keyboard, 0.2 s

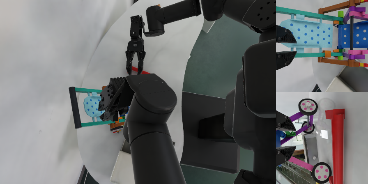R -12 861 305, -6 31 -95, 98 -14 -11, 35. L -118 621 81, -41 91 -10, 25 0 -97, 19. Camera 963, 0 97 24, 100 0 0

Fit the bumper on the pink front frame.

R> d4 f5 w5 i4 q5 j5 L> x1
